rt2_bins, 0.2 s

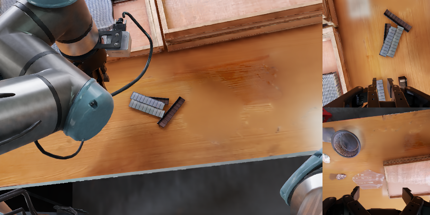R 374 -361 412, 48 1 -88, -2 100 0, 88. L 349 208 50, -1 0 -100, -100 1 1, 26. Camera 7 5 713, 39 10 -91, 4 -100 -9

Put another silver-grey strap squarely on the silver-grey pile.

0 128 128 128 128 128 128 0 119 98 126 128 128 100 180
